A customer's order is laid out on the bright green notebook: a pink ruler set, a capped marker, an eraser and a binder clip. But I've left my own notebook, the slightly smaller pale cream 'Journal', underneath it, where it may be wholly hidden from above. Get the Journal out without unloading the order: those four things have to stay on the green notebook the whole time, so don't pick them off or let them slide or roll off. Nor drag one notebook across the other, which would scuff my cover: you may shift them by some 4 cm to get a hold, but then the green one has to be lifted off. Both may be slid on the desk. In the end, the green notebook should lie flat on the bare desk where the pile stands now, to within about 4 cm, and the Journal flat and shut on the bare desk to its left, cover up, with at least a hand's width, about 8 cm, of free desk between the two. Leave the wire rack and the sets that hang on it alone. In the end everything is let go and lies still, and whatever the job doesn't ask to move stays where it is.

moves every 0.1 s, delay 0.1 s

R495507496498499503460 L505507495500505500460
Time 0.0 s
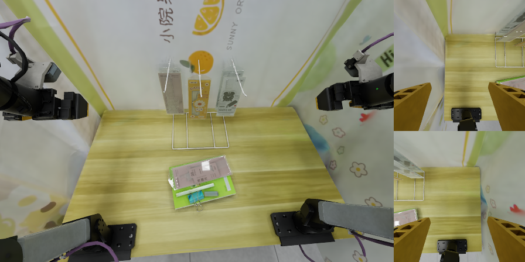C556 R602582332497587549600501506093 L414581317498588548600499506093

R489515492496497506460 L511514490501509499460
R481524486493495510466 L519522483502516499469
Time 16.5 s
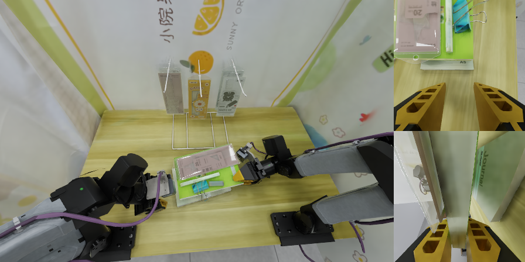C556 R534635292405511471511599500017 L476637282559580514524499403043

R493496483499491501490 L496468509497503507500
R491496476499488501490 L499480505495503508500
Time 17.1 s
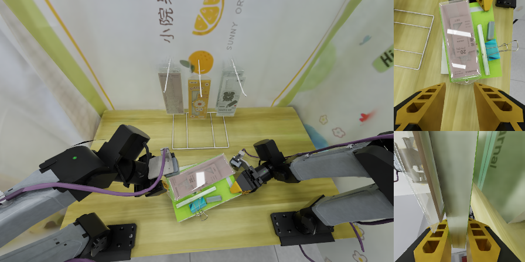C556 R530636280412511455512599501017 L478623290555583512524499403043

R491492461501481503490 L509499508498501507500
R493492461500481503490 L510501508499500507500
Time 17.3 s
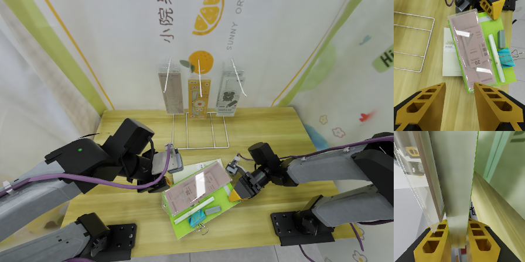C556 R529636273417511446512599502017 L481621292554584511523498403043

R495492461500481503490 L511502509499499507500
R497492461500481503490 L512503509499499507500
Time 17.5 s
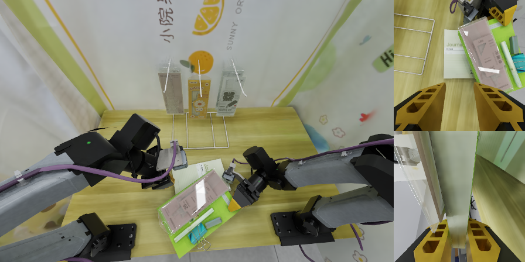C556 R528636266423511437512599503017 L483620293552585510521498402043

R498492460500481503490 L513504511499498507500
R500492460500481504490 L516505511499497507500
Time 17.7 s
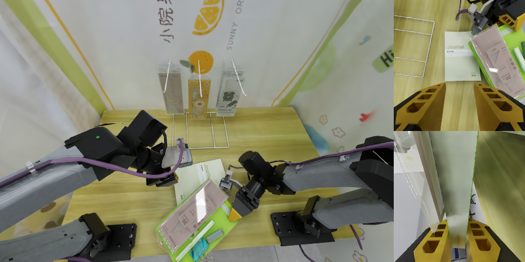C556 R528636259430511430512599504017 L486620295551586509521498402043

R502492461500481504490 L518506511499497507500
R504492462500482504490 L522508513499497508500
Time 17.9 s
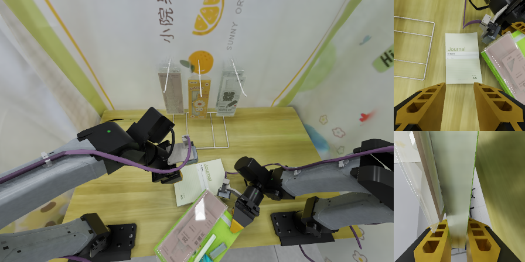C556 R528636252438511422512599505017 L489620297549587508521497402043

R506492462499482503490 L525510515500497508500
R509492462499482503490 L530513516500497509500
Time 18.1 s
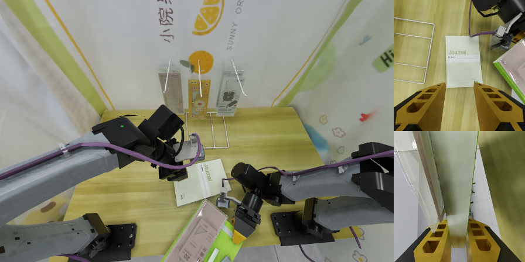C556 R529636246446511417511599507017 L494621299547588507521497402043

R511493463499482503490 L533515516500497509500
R508493475499487503490 L523512513501497507500
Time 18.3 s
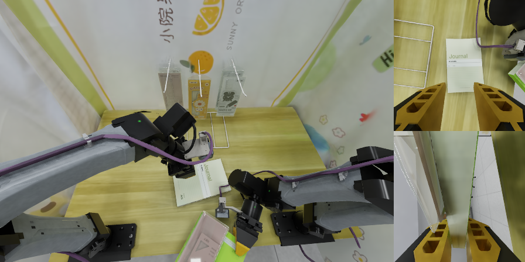C556 R531636239455511412510599508017 L499622301544590506520496402043

R508493480499489502490 L523514511501497507500
R508494481499490502490 L526517511501497508500
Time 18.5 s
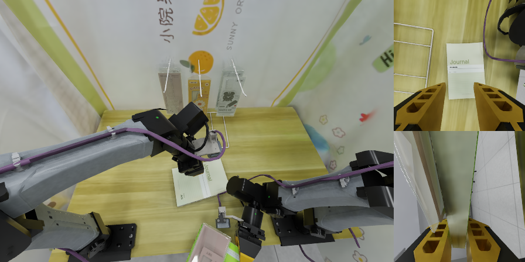C556 R533635234461511408509599508017 L504624303541591505520496402043

R507494482499490502490 L529517510500497508500
R507493482499490503490 L530523508500497509500
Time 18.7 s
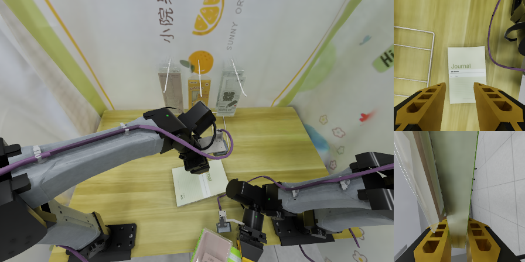C556 R534635232466511407509599508017 L509625305540592505520497402043

R505493486499492503490 L528525505500497510500
R504493488499493503490 L527524505500497510500
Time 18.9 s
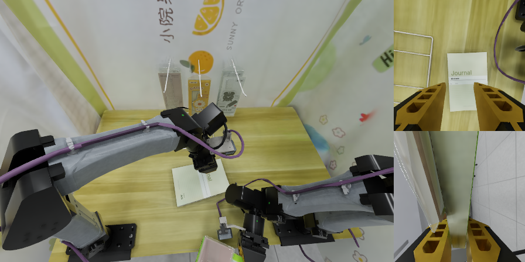C556 R536635229470511405509599509017 L515628307538593505520497402043

R503493490499494503490 L527527501499497511500
R503493492499495503490 L525530498499496512500
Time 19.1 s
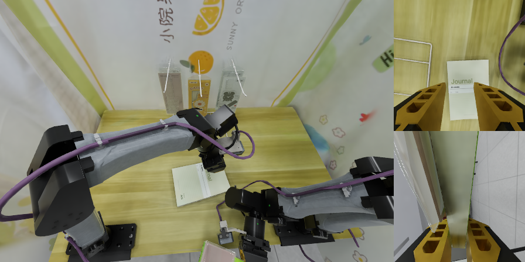C556 R537635227473511404508599509017 L522630308536593505520497402043

R502493493499496503490 L521530496499496512500
R500494495499497503490 L517530494499497512500
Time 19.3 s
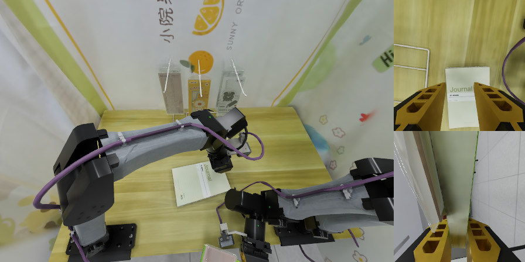C556 R538635226475511404508599509017 L528633308533594504520497402043

R500494497499497503490 L511528493499497512500
R500495498 L507525494499497511500
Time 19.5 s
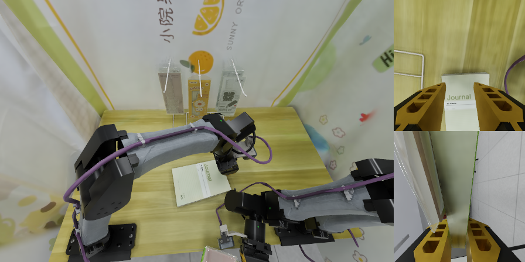C556 R538635225476511404507599509017 L532637308531595503520497402043

R500495498 L504523493499497510500
R500495499 L499519493500497509500
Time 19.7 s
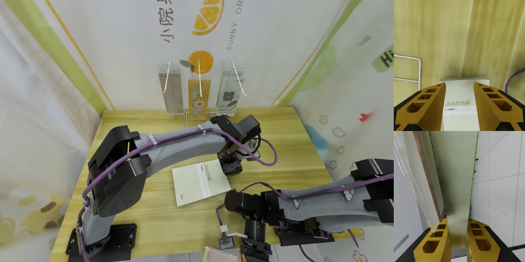C556 R538635225476511404507599509017 L535639307529596503521497402043

R500495499 L498518493500497509500
R499495499 L497518493500498509500
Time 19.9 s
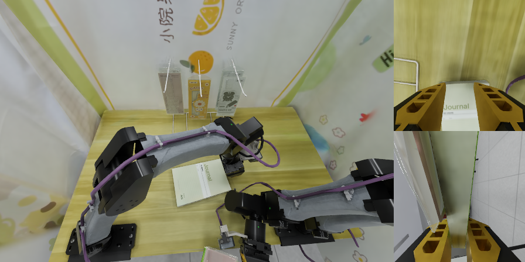C556 R538635225476511404507599509017 L536640307528596503521496402043

R498494499 L498519494500498509500
R499495499 L497520493500498509500
